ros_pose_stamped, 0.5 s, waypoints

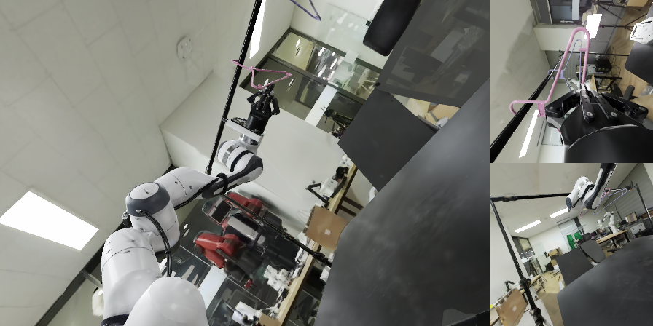R 777 -89 572, 24 -97 4, 0 -4 -100, 6. Camera -57 -547 340, 69 70 19, 47 -24 -85
pose: {position: {x: 0.7769, y: -0.0891, z: 0.5719}, orientation: {x: -0.085, y: 0.688, z: -0.716, w: 0.084}}
gripper: {position: 0.0063}

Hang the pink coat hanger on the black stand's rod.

pose: {position: {x: 0.7859, y: -0.0885, z: 0.5526}, orientation: {x: -0.090, y: 0.702, z: -0.701, w: 0.089}}
gripper: {position: 0.0000}
